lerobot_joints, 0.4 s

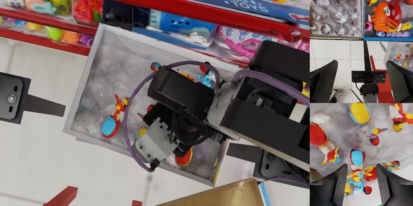R joints 76 119 27 17 -17 -69, 44 -61 101, -23 31 -92, 56 82 14, 52. L joints 12 86 109 -87 5 9, 276 360 538, 45 1 -89, 3 -100 1, 87. Camera -5 5 948, 7 -2 -100, 22 -98 4
{"right_j1.pos": 75.5, "right_j2.pos": 118.8, "right_j3.pos": 27.3, "right_j4.pos": 16.7, "right_j5.pos": -17.5, "right_j6.pos": -69.5, "right_grip.pos": 60, "left_j1.pos": 11.7, "left_j2.pos": 86.4, "left_j3.pos": 109.3, "left_j4.pos": -86.9, "left_j5.pos": 4.8, "left_j6.pos": 9.2, "left_grip.pos": 100}

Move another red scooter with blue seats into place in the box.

{"right_j1.pos": 75.1, "right_j2.pos": 118.0, "right_j3.pos": 26.9, "right_j4.pos": 14.4, "right_j5.pos": -16.4, "right_j6.pos": -69.2, "right_grip.pos": 60, "left_j1.pos": 11.7, "left_j2.pos": 86.4, "left_j3.pos": 109.3, "left_j4.pos": -86.9, "left_j5.pos": 4.8, "left_j6.pos": 9.2, "left_grip.pos": 100}
